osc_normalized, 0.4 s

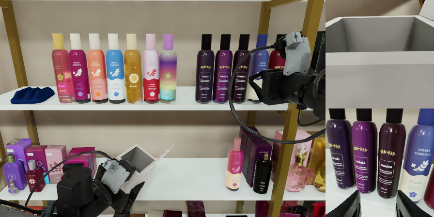R 376 -241 403, 97 26 -2, 26 -96 5, 37. L 406 81 118, 86 -51 -5, -49 -78 -38, 82. Camera -124 -7 498, 95 -1 -32, -1 -100 0

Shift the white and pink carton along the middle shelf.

[0.148, -0.144, 0.197, 0.055, -0.079, -0.125, 0.22, 0.118, 0.057, 0.000, -0.179, 0.131, 0.038, -0.43]
